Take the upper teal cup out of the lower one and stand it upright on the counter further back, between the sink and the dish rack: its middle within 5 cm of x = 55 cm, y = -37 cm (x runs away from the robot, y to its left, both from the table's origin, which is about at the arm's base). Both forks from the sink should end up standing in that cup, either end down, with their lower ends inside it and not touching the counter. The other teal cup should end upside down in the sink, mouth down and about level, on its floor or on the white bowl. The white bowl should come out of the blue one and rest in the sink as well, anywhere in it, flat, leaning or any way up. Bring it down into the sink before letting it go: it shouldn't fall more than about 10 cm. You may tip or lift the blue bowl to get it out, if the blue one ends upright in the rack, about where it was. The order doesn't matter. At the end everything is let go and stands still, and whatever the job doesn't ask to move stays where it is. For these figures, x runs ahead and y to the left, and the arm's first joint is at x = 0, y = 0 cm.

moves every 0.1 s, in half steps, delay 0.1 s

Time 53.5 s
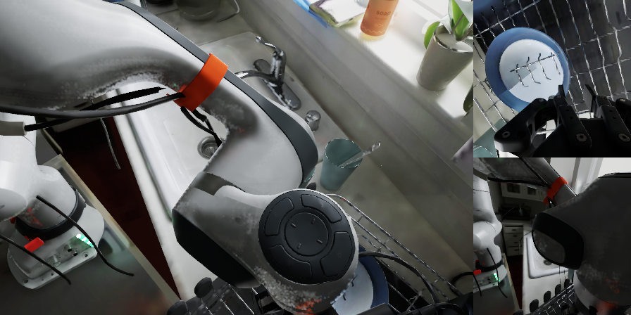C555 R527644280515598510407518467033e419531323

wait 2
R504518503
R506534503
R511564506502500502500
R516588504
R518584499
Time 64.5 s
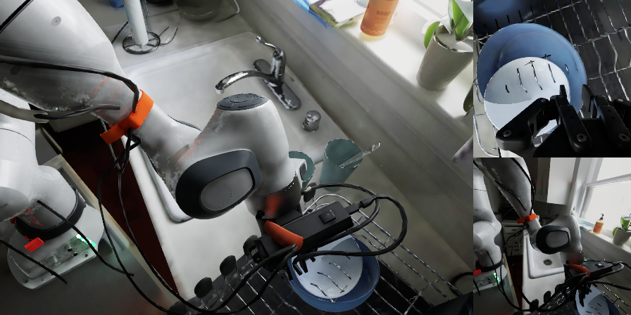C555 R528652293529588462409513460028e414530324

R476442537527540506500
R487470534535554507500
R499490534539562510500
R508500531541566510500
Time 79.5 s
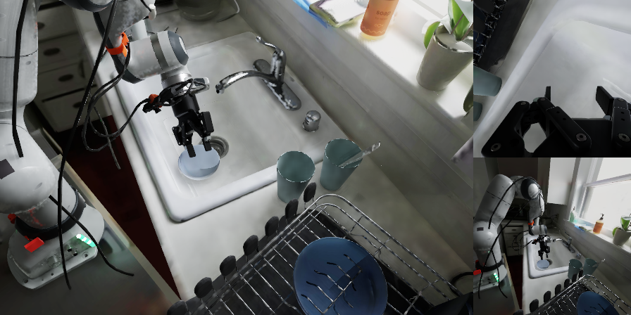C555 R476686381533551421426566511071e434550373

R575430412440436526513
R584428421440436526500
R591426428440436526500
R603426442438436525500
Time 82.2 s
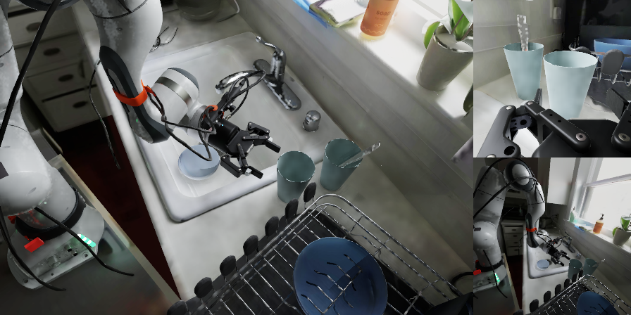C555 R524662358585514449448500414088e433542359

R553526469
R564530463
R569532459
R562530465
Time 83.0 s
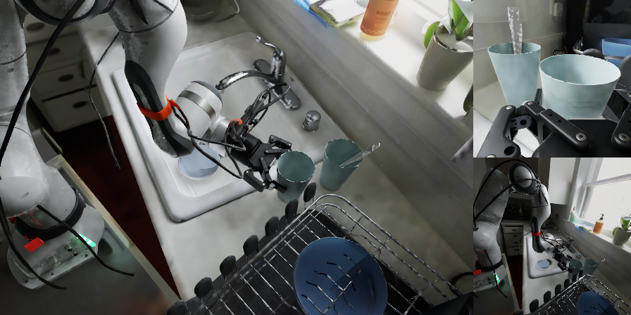C555 R537665349585514449448499414088e440545358

R513518496
R508516497
R507514497
R507514497502500498460
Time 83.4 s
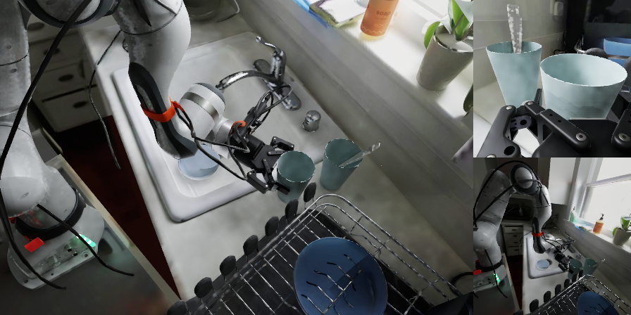C555 R539665349585514449448499414088e441546358

R504512499502500498460
R504510501502500498460
R500508502502500498460
R498508502502500498460
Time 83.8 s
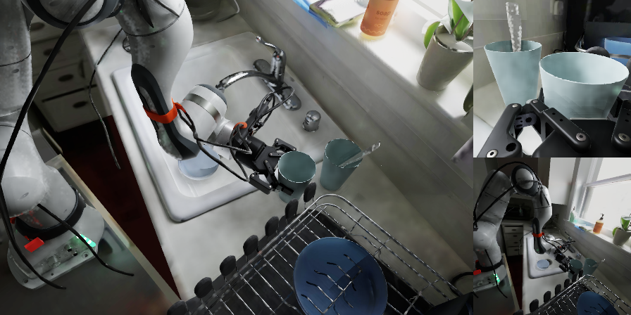C555 R540666349585514448448499415079e442547358

R498508502502500498460
R498508502
R498508502
R498508502
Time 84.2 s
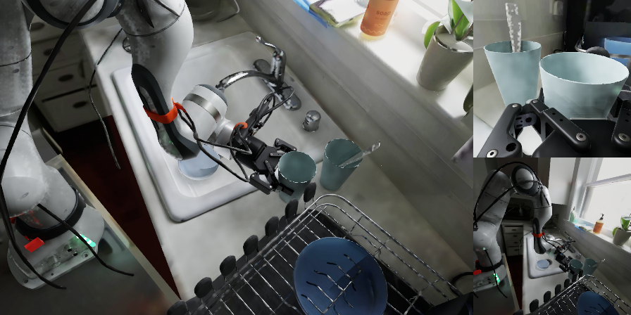C555 R540666348585514448448499415079e442547358

R497508504
R495498503
R493486505
R487460508
R482434512
R480424511
R477420505
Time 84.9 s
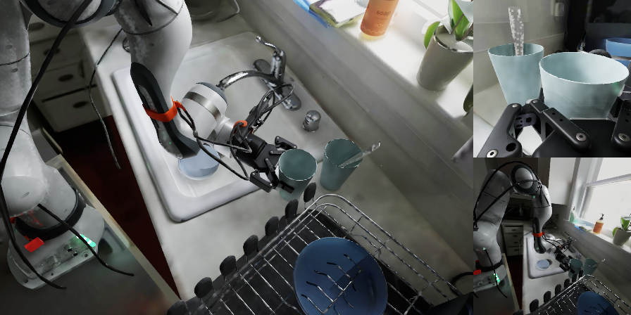C555 R540664350585514449449501414079e441546358

R474436496
R475452492497504504490
R475466490495504503490
R477474491495504505490
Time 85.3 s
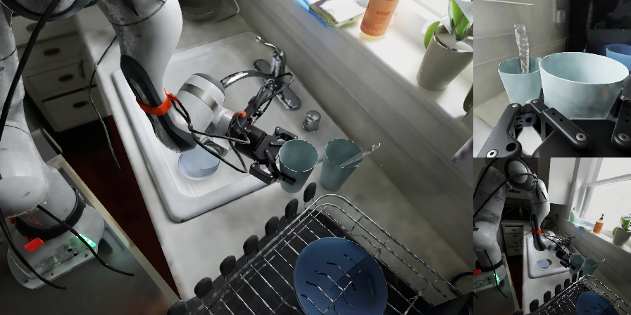C555 R540658351586513450449503414079e437542355

R479476491495504505490
R481476491495504503490
R485476494
R488480496
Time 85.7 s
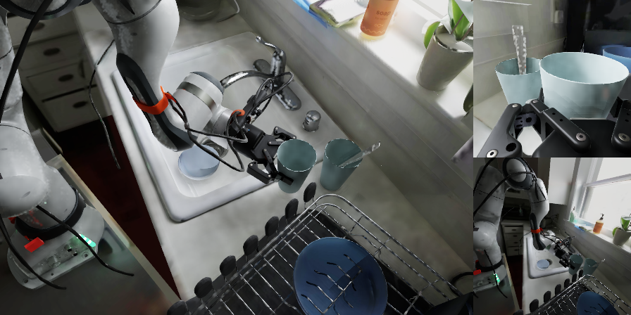C555 R538657351585514449448501414079e435541355

R492488497
R498496498
hold
R504506501
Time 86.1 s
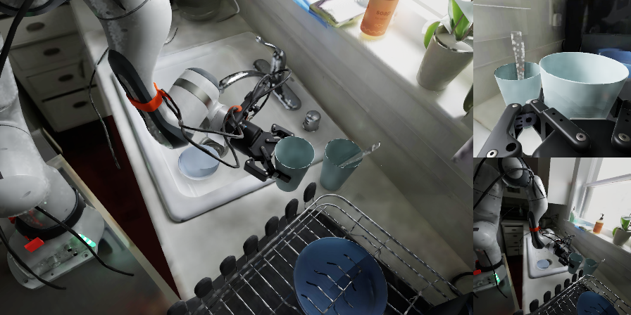C555 R537654350584514448448500415079e433540353

R504506501
R504506501
R504506501
R504506501
R504506501
R504504501
R504504501
R506502503
R506500503
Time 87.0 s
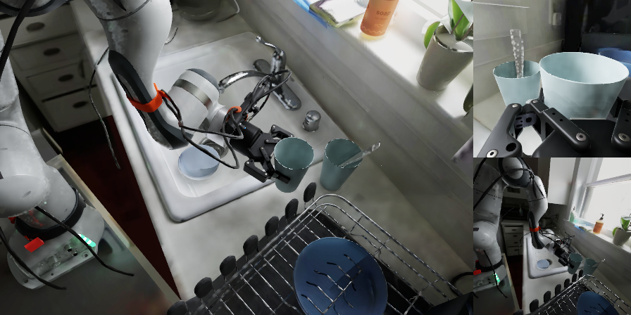C555 R536655350584514448448500415079e433540353

R506500503
hold
hold
hold
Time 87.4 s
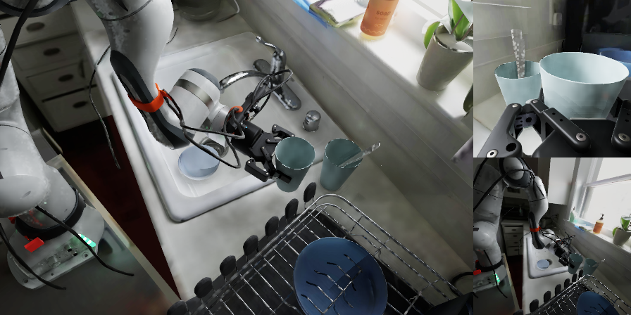C555 R537655350584514448448500415079e433540354

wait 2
R490492503505500497490
R479486505509502493490
R452468513520504485490
R424450523532508476490
R392428533544512464490
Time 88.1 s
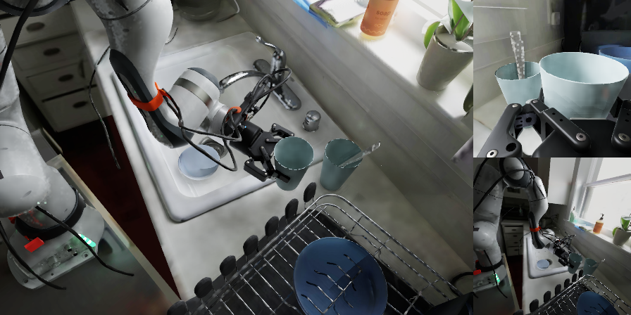C555 R536655351584515448446507416079e432540354

R370414536553516453490
R364418533558518446490
R367426525561520442490
R383442515560522438490
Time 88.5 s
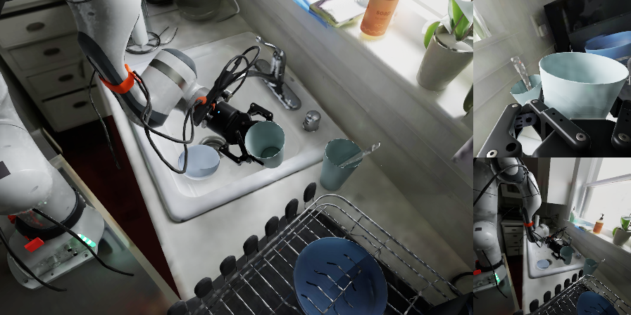C555 R520647358582512443444540428079e423536353

R396456509560524438490
R408472507558526436490
R418484506556528435490
R428496508554528435490
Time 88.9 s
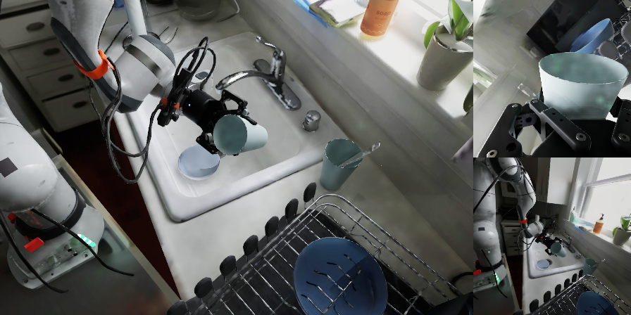C555 R505643361576508436453575453079e418535354

R435508513554530435490
R443522520552532435490
R446530526550532435490
R452544537548532432490
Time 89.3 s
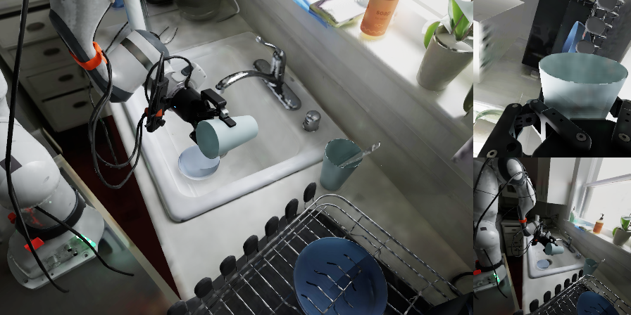C555 R496645362568507427475596486079e419537360

R457556546547532430490
R463572557545532430490
R468586566541534429490
R479602576539534427490
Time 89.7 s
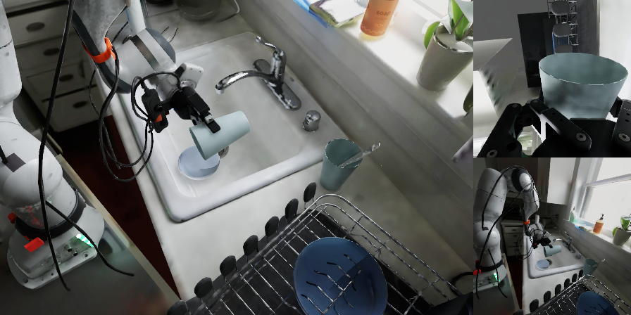C555 R490654369558508419507599515079e425545371

R486612581535536426490
R503620579535536424490
R513622577535534424490
R530622569537532425490
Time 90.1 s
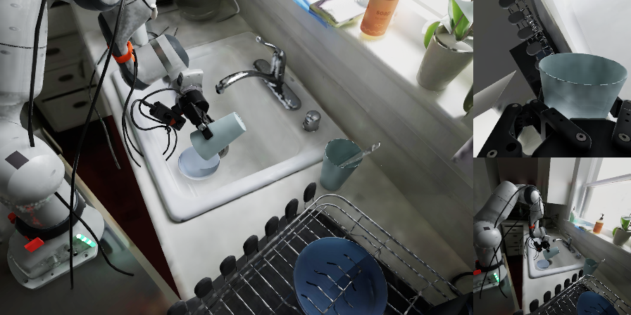C555 R488671380548511413544583534079e431561386

R541620565539530425490
R556620559541526427490
R567624556545524428490
R574622547542520431490
